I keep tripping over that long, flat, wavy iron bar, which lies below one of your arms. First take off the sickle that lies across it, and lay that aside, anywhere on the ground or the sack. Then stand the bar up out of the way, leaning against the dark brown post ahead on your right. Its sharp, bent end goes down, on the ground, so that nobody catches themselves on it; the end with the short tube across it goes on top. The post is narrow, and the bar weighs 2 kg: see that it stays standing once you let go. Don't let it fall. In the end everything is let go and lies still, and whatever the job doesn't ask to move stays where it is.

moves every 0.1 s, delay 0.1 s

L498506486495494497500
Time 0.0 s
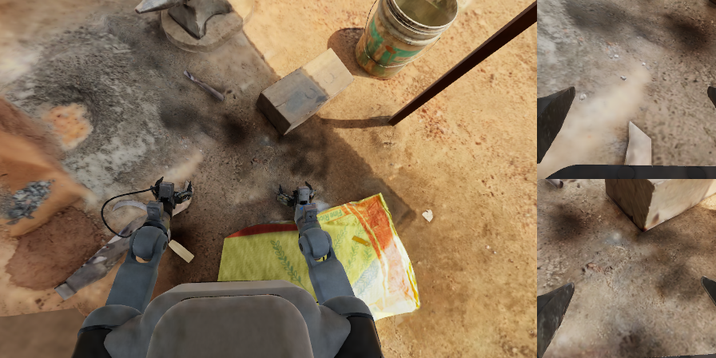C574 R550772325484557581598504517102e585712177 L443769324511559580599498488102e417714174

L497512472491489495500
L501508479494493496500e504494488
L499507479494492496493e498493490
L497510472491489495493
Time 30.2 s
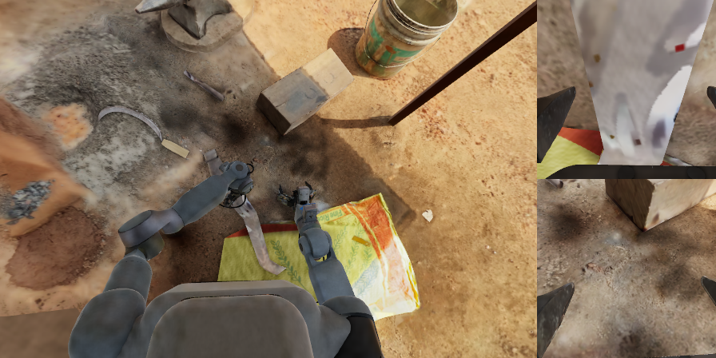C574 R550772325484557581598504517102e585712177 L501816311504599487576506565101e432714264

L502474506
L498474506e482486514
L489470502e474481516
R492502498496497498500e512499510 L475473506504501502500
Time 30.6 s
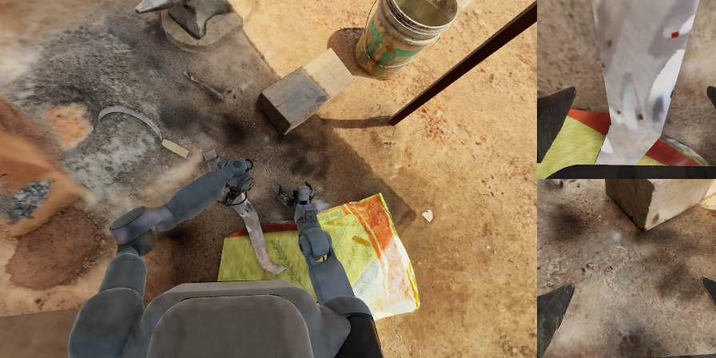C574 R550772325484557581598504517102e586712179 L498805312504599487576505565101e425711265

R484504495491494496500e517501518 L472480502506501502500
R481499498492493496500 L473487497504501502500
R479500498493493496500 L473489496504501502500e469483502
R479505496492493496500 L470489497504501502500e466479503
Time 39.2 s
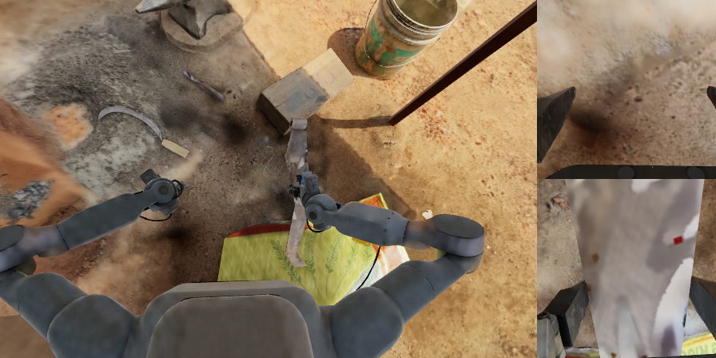C574 R563781324495587549598496517075e628658256 L435784308488598515576499565101e373677250

R518471520509505502490
R526468523510507501490
R519473522508505500490
R517474521508504501490e507496482
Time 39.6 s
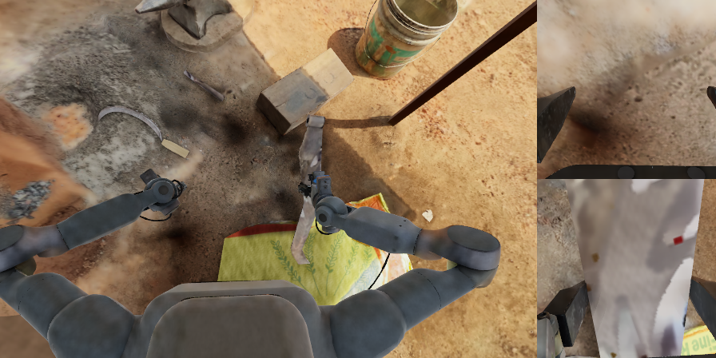C574 R574776326500584554599494509075e632655248 L435784308488598515576499565101e373677250

R520471520509505501490e509495478
R529469520510507500490
R521476518508505500490
R518476518508505500490
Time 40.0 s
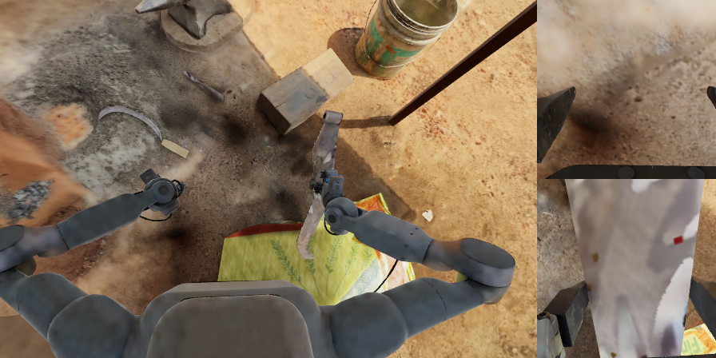C574 R584770328505580559600494501075e634653241 L435784308488598515576499565101e373677250

R521472519509506500490
R531468521511507500490
R523473521509505499490
R521472521509505499490
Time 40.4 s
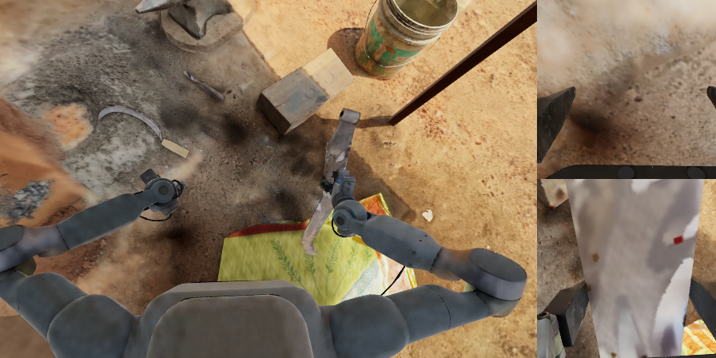C574 R594766329510577563599493492075e636650235 L435784308488598515576499565101e373677250

R523469522510505500490
R532465523512507499490
R524469523510506498490
R522469522510505498490
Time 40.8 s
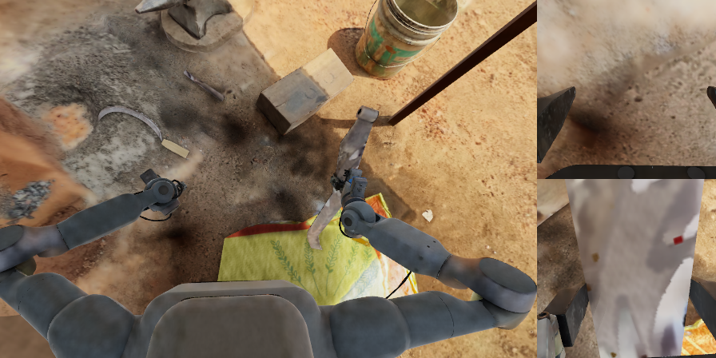C574 R605761331517572567598492484075e637648230 L435784308488598515576499565101e373677250

R524467523511505498490
R533464524512507497490
R525469522510505498490
R524468522511505498490
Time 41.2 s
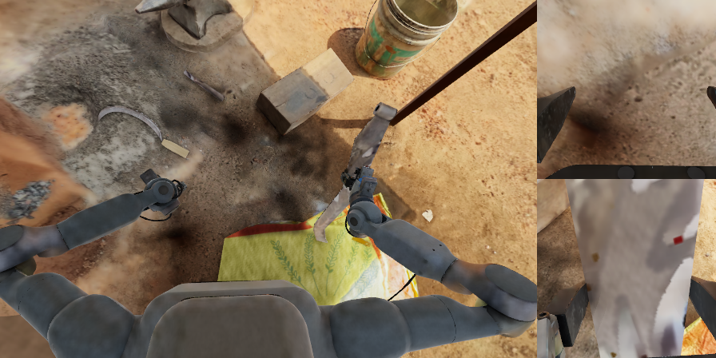C574 R614755334524567571597491476075e638646227 L435784308488598515576499565101e373677250

R526466524512506497490
R533463525512507496490
R526468522510505497490
R525467524511505496490
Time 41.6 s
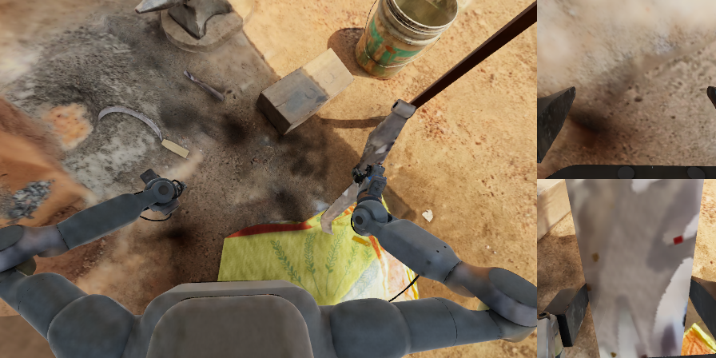C574 R623751336530561573595490469075e638646226 L435784308488598515576499565101e373677250

R527464527512505496490
R533461529513507495490
R526466524511505496490
R524467527511504496490
